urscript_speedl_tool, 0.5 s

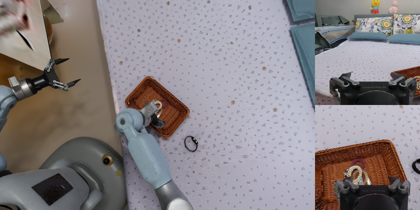R 10 1073 103, 37 91 18, 58 -8 -81, 90. L -353 918 282, 83 29 48, 50 0 -86, 104. Camera 1166, 0 99 13, 100 0 0

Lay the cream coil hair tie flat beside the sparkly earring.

speedl(in_tool([-0.005, -0.036, 0.000, -0.01, -0.06, -0.03]), a=5) # right
rq_move(30) # right
speedl(in_tool([0.000, 0.000, 0.000, 0.00, 0.00, 0.00]), a=5) # left
rq_move(0) # left
